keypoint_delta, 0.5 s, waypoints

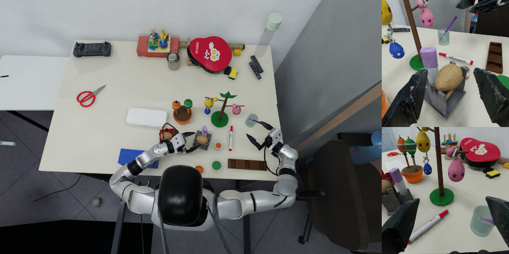R 279 853 313, -67 17 73, 74 1 67, 82. L 20 879 273, 93 17 34, 34 3 -94, 56. Camera 1004, 0 94 35, 100 0 0

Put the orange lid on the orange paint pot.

R500500500497500497504500503 L492543432456576400515582418
